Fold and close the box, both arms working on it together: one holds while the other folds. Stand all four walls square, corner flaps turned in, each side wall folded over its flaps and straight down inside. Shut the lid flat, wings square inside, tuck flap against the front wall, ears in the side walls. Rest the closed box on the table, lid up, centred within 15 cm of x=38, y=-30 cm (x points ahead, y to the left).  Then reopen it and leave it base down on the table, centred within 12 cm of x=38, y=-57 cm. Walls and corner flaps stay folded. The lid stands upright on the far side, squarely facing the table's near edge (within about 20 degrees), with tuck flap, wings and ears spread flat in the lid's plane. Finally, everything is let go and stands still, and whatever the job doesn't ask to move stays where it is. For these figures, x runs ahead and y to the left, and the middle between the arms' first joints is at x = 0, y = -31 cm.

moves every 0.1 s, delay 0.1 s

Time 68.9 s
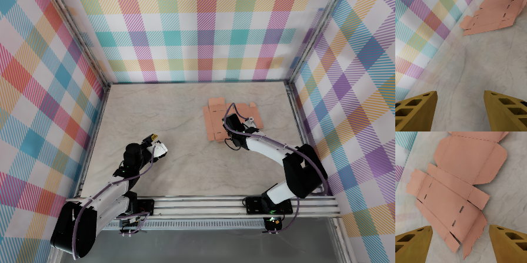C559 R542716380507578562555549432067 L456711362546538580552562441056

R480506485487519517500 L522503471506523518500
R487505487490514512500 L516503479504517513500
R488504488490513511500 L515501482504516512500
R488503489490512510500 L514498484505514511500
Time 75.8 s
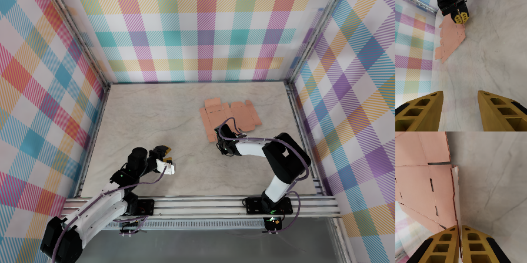C559 R530736376487583554526556421001 L468711347562547562500580440042

R489495492500472503500
R488495491499472503500
R487495490499471503500
R486495489499471503500
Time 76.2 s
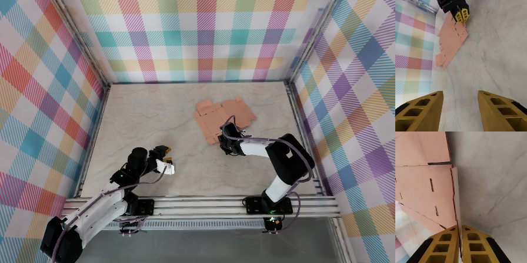C559 R530736376477583551541555428001 L468711347562547562500580440042

R487495488500471504500
R487495487500471504500
R487495486499471504500
R487494486499470504500
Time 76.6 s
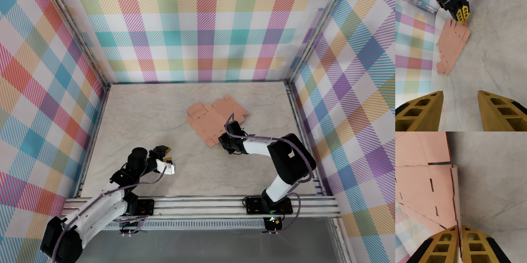C559 R529736375467583545554556437001 L468711347562547562500580440042

R487495486499471504500
R488494486499471504500
R487494487499471504500
R487494488498471504500
